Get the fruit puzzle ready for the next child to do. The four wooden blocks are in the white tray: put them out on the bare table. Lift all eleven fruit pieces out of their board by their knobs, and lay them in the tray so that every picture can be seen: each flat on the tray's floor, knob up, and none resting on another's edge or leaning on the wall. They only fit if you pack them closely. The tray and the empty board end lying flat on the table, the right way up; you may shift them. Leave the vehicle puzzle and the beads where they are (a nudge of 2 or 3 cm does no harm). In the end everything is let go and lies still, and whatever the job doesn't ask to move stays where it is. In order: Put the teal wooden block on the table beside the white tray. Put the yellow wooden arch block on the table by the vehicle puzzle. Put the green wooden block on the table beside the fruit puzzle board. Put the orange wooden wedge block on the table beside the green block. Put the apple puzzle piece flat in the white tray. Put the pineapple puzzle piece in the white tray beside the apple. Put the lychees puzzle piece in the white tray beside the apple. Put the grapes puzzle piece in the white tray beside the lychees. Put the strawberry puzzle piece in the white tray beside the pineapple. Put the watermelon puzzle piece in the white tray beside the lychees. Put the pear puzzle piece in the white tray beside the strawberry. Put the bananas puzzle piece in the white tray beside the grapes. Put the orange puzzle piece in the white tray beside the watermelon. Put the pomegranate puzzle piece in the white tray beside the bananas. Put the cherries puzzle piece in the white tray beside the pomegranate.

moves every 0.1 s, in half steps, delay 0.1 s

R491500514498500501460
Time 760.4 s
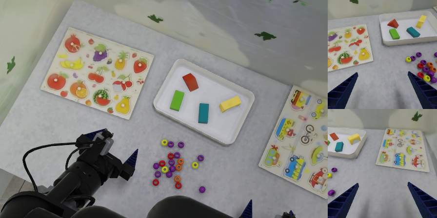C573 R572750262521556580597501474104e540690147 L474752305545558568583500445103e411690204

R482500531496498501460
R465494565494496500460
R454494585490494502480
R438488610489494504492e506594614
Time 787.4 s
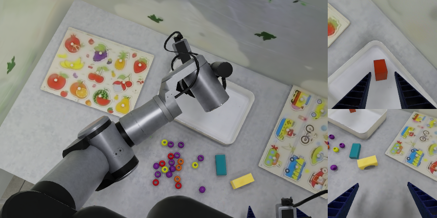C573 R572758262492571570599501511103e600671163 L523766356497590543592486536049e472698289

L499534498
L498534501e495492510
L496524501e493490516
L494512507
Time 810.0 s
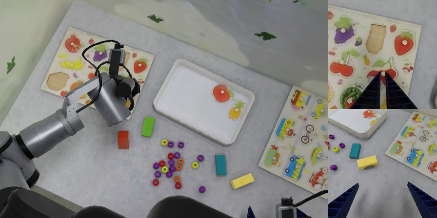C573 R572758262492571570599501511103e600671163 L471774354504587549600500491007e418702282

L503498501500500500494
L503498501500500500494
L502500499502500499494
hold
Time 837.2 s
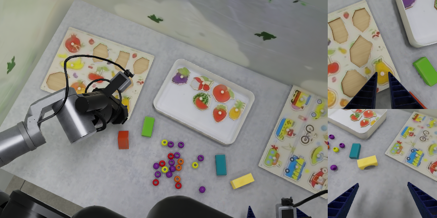C573 R572758262492571570599501511103e600671163 L472771335534587537574499433024e398692274

hold
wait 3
L500508500
L499518498
L499516498
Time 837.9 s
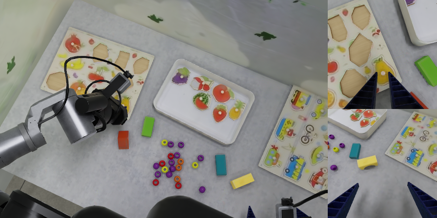C573 R572758262492571570599501511103e600671163 L472772335534586537574500433024e399692273

L497510499
L498504501
hold
L500500500500500500476
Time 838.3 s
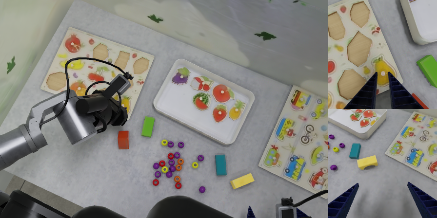C573 R572758262492571570599501511103e600671163 L472774335534586537574500433024e399693273

L500500500500500500476
L500500500500500500489
L500500500500500500494
L500500500500500500494
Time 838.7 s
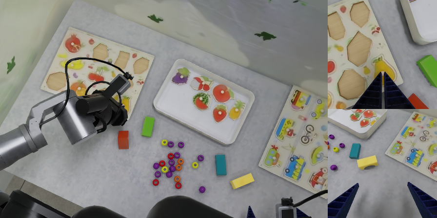C573 R572758262492571570599501511103e600671163 L472774335534586537574500433007e399693273

L500500500500500500494
L500492500
L500484500
L508460499
L518442497500502500494
L562440488500508500494
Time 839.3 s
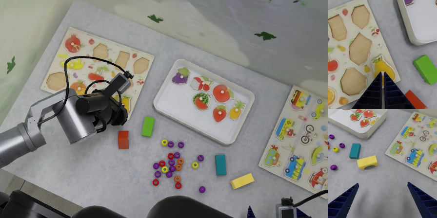C573 R572758262492571570599501511103e600671163 L473767334534587536574500432006e400693275

L597446479500512500494
L628464471501516497494
L634484469502516499494
L639494465500516500494
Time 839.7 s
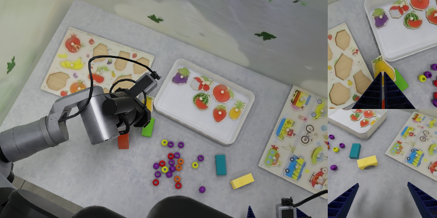C573 R572758262492571570599501511103e600671163 L496761329537587533567500426006e413698282

L636496468500516500494
L632498470500516500494e612534518
L631500468500516500494e614526511
L631502468500516500494
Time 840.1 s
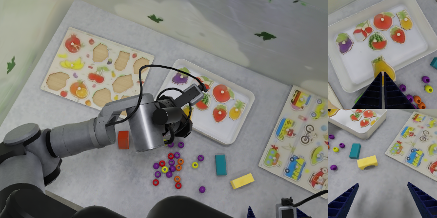C573 R572758262492571570599501511103e600671163 L525760322541587528558499418006e435704287

L630502470500516500494
L606524475500512500494
L585544482501510502494
L539550491
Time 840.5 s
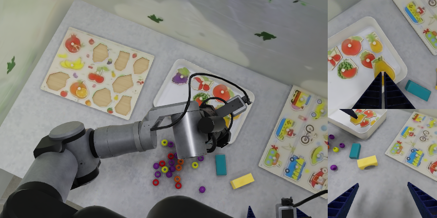C573 R572758262492571570599501511103e600671163 L548765316544587524549499413007e454706288

L511542500
L495526504
L497508499
hold
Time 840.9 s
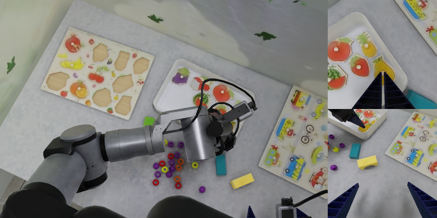C573 R572758262492571570599501511103e600671163 L550770316543587524549500413007e458706286

hold
L500512500
L499524498
L497526497
L499518498
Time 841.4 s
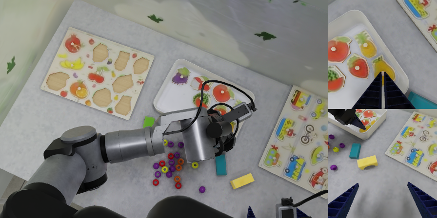C573 R572758262492571570599501511103e600671163 L550774316543587524549500413007e458706286

L500508500e495494510
Le496492512
L496502501500500500514
L496500501500500500513
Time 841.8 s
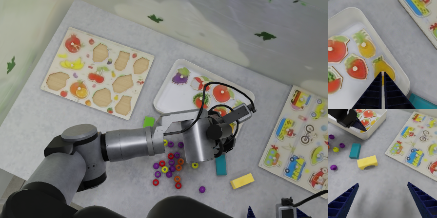C573 R572758262492571570599501511103e600671163 L550774316544587524549500413009e458706287

L497500499500500500509
hold
hold
hold
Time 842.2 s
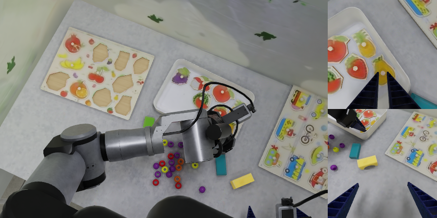C573 R572758262492571570599501511103e600671163 L550774316544587524548500413018e457706287

hold
L494484502
L489466504500498500500
L464452518500490500507
L439446530499484498507
L409462542499480498500
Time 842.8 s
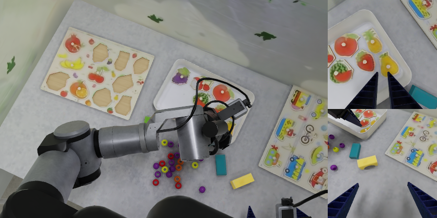C573 R572758262492571570599501511103e600671163 L542766319542587527554500416024e450705288

L392478549500476500500
L380492551500474500500
L384496550499474498500
L382500551500474500500
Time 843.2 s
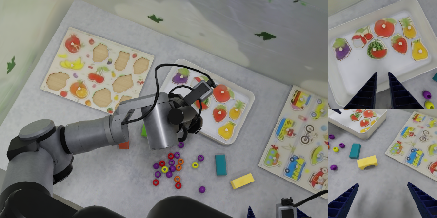C573 R572758262492571570599501511103e600671163 L518764330536587534569500427024e433703288

L383498552500474500500
L383498552499474498500
L382498555499474498500
L381500553500474500500e440484472
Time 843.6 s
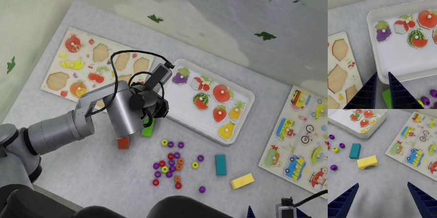C573 R572758262492571570599501511103e600671163 L493763341529587540581500441024e417700284

L381500553500474500500e448484471
L381500553500474500500
L378500556501472502500
L377500555500472500500
